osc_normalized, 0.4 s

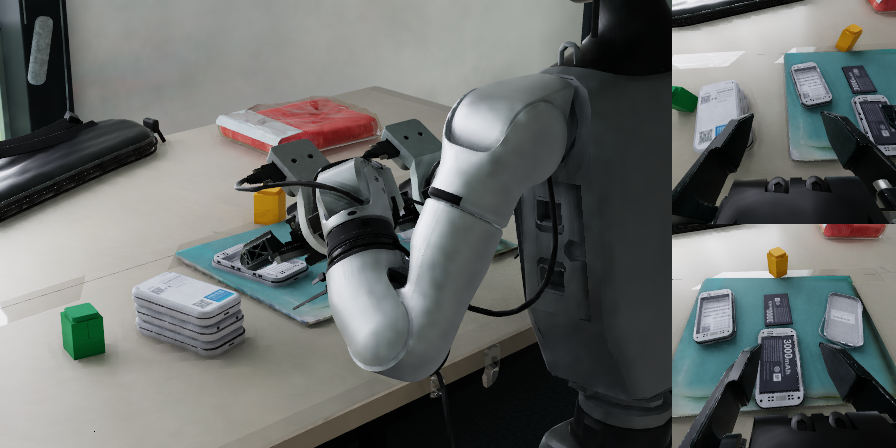R 293 -7 52, 81 -3 -59, -2 -100 1, 64. L 276 161 74, 83 0 -56, 0 -100 0, 74. Camera -626 849 550, 71 -60 -37, -65 -76 0

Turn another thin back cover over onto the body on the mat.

[0.201, -0.285, 0.003, -0.002, 0.003, -0.209, -0.76, 0.000, 0.000, 0.000, 0.000, 0.000, 0.000, -0.83]
